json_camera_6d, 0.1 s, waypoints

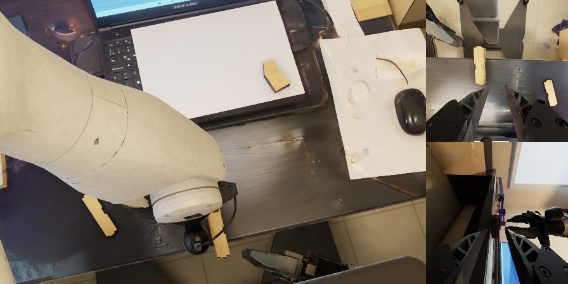R 61 196 783, -95 -29 10, 0 -31 -95, 40. L -37 118 755, 0 32 95, -97 23 -8, 35. Camera 817, 0 -32 -95
{"right": {"position": [0.061, 0.196, 0.783], "rotation": [-0.307, 0.904, -0.299, -0.002, -0.315, -0.949], "gripper": 0.040}, "left": {"position": [-0.037, 0.118, 0.755], "rotation": [0.242, 0.921, -0.306, -0.970, 0.229, -0.077], "gripper": 0.035}}

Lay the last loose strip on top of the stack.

{"right": {"position": [0.061, 0.196, 0.782], "rotation": [-0.302, 0.903, -0.306, -0.009, -0.324, -0.946], "gripper": 0.042}, "left": {"position": [-0.058, 0.116, 0.756], "rotation": [0.265, 0.915, -0.304, -0.964, 0.251, -0.085], "gripper": 0.036}}
